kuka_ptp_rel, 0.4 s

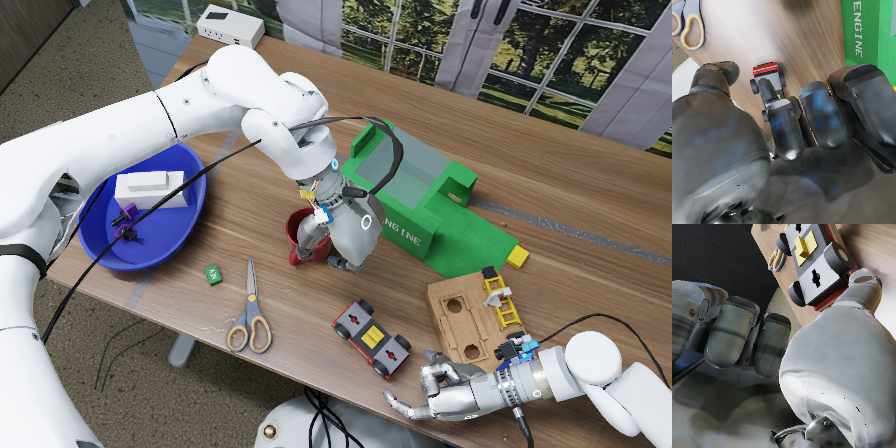R joints 12 -58 -109 -94 -132 -24 -65, 361 -22 79, 39 86 -32, 90 -43 -5, 85, tips -70 -114 233, -67 -215 234, -23 -142 136, -2 -144 133, 17 -151 126. L joints -37 52 94 -92 8 -64 -51, 437 160 229, 11 45 -89, 27 -87 -41, 24, tips -77 146 218, -76 178 219, -45 148 126, -24 150 123, -4 157 116. Camera 111 14 1034, 43 16 -89, 35 -94 0

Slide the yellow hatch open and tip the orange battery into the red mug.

R: PTP_REL {A1 3.40, A2 2.51, A3 -3.99, A4 2.17, A5 -0.60, A6 -2.14, A7 0.00}
R: GRIP(87.4)
L: GRIP(26.0)
